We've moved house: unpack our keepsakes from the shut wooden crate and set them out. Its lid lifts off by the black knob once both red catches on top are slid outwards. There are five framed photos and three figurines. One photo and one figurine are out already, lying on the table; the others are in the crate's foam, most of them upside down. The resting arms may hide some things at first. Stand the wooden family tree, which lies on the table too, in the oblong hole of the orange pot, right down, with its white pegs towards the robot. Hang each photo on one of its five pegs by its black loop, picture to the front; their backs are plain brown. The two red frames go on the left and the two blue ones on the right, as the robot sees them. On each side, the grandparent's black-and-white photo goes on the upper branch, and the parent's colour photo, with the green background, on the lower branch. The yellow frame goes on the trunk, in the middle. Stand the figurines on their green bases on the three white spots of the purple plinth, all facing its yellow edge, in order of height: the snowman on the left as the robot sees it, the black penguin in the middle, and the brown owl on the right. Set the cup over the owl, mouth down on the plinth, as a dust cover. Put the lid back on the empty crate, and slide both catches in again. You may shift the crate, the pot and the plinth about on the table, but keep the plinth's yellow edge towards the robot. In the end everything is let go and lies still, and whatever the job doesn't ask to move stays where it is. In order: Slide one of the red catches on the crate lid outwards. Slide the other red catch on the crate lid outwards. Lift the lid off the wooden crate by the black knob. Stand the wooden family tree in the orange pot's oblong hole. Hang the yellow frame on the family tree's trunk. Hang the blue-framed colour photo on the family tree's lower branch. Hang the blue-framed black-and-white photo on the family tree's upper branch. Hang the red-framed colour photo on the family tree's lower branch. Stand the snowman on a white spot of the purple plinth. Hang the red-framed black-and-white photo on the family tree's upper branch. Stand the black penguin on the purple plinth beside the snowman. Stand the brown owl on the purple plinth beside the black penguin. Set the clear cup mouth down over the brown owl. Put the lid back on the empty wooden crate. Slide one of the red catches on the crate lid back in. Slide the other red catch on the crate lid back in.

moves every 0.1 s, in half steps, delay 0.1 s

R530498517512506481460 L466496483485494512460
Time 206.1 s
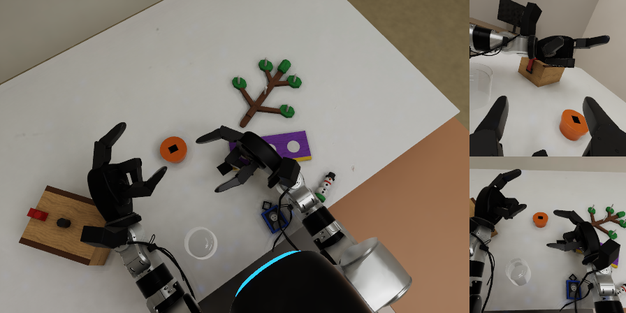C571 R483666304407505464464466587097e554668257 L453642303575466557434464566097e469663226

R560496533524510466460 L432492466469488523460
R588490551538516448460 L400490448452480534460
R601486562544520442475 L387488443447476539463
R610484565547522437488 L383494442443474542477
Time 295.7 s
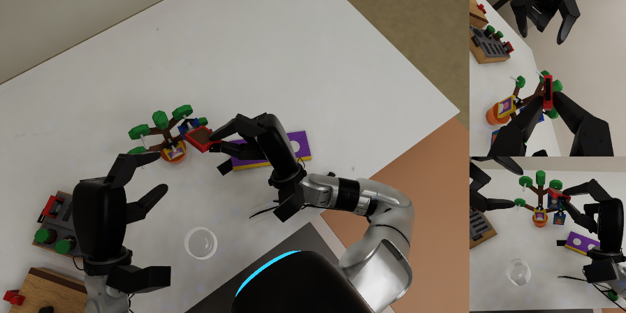C571 R488635306401508511499413549010e570652278 L468629291547551572497419559055e448645206

L543516541524470522505
R500502496 L527526543511482516505
R500502496 L525530547505490510505
L512526534500494507505
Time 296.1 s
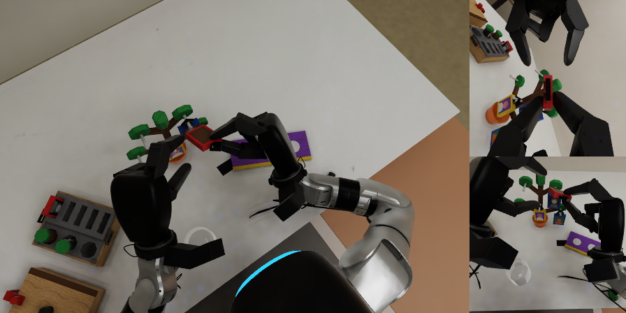C571 R488636306401508511499413550010e570652277 L475632299533546582498413550055e450651215

L503518514500496504506
L501506503501498506506
L502500501502498504505
L502500501502500504505
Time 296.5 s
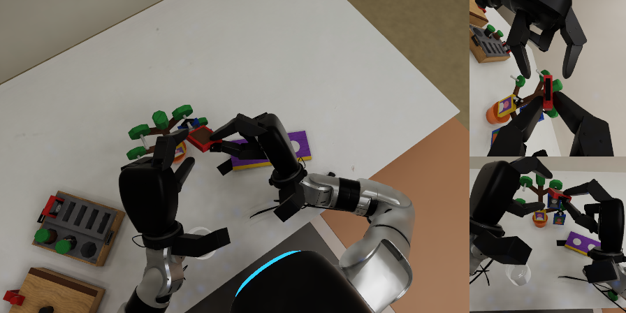C571 R488636306401508511498413549010e570652277 L476634301531548582498414551055e451652217

L503498499502500504505
L503498499501500503505
L503498499502500501505
L503498499502500501470
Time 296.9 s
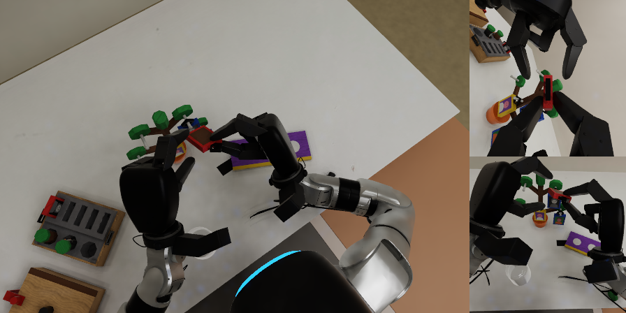C571 R488636306401508511498413549010e570652277 L476635301531548582499414551055e452652217

L503498499502500501470
L502498501500500500481
hold
hold
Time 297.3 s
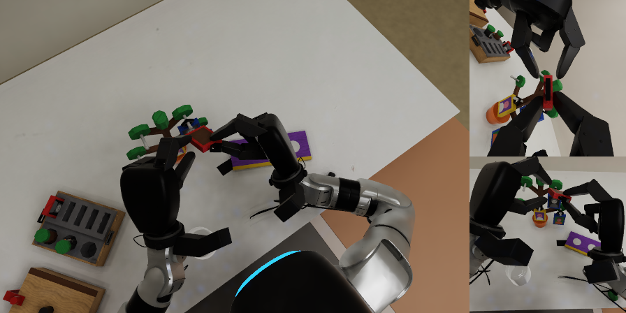C571 R488636305401508511498413549010e570652277 L476634301530547583499413550028e452652218

hold
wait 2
L504506509
L505510518
L505514522
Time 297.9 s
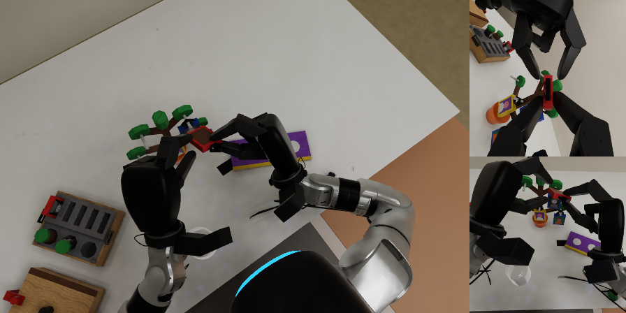C571 R488636305401508511498413549010e570652277 L477635302531547582499413550028e452652219

L503514518
L504512517
L502512515500502500500
L502510515
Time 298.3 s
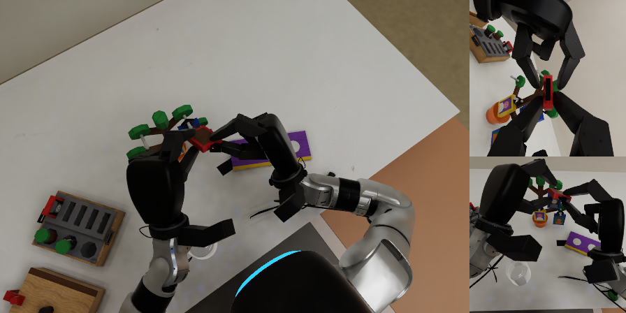C571 R488636305401508511498413549010e570652277 L478636305531548582499414550028e453653222

L502510515
L502508511
L501506506
hold
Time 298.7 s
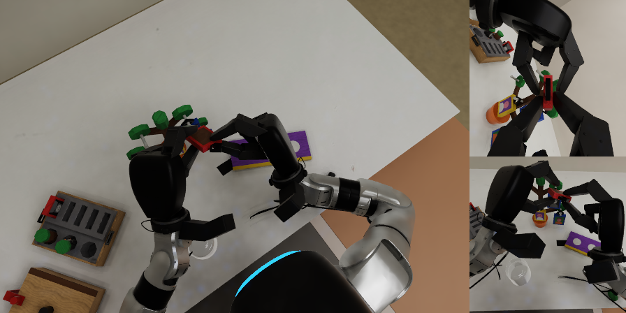C571 R488636305401508511498413549010e570652277 L478638307532548582499414551028e454653223

hold
hold
L500498500502500501479
L500498500502500501479
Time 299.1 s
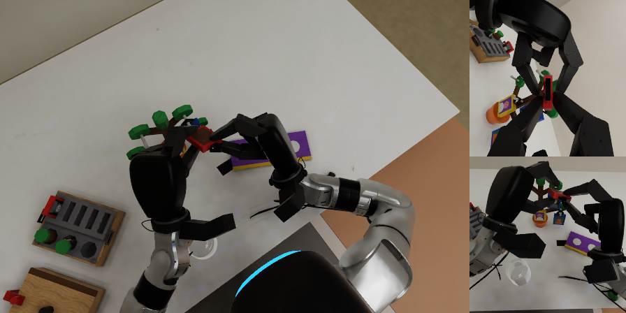C571 R488636305401508511498413549010e570652277 L478638307532548582499414551021e454653223

L500498500502500501489
hold
hold
hold
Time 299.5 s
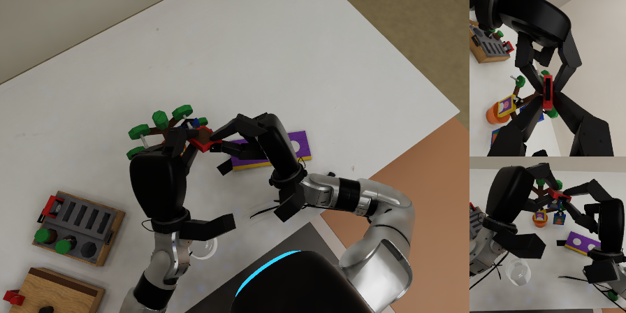C571 R488636305401508511498413549010e570652277 L478638307532547582499413550010e454653223

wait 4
R500500500500500500538
R500500500500500500538
R500500500500500500527
R500500500500500500518
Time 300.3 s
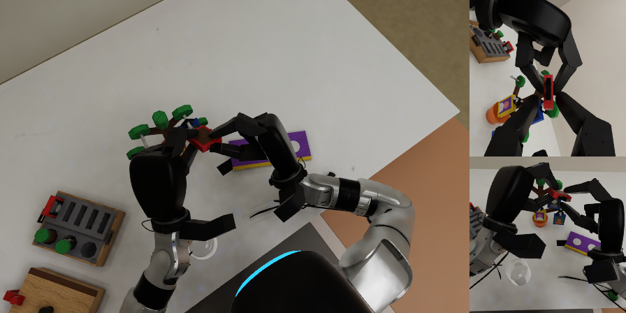C571 R488636305401508511498413549028e570652277 L478638307532547582499413550010e454653223

R500500500500500500513
R500500500500500500510
R500500500500500500508
R500500500500500500507
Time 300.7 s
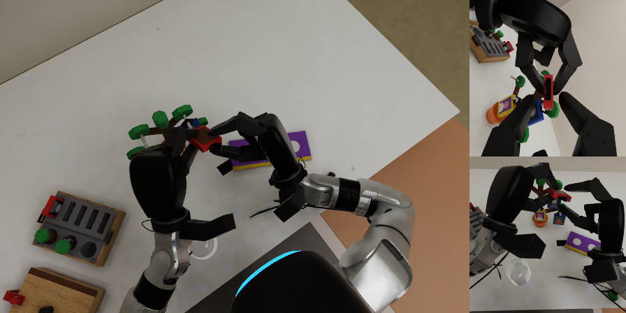C571 R488636305401508511498413549035e572651277 L478638307532547582499413550010e454653222

R500500500500500500507
R500500500500500500506
R533498497500500500506 L493508477480496490500
R566494492500500500506 L487516454463492479500
R578486493497498493506 L475524435448488467500
R568478493496494491506 L470530429439486461500
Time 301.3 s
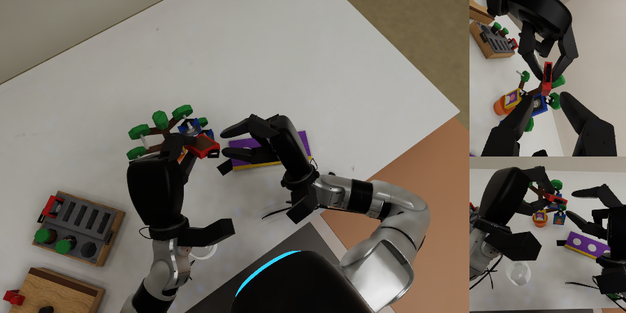C571 R497637304401513511494413549035e578642275 L476640301534558574490424564010e453653220

R573478497490488470506 L460544432434486458500
R584482499485484453506 L456556439432486457500
R595492499480480442506 L447570450430484458500
R587480501481474452506e534442424 L441574455430484458500
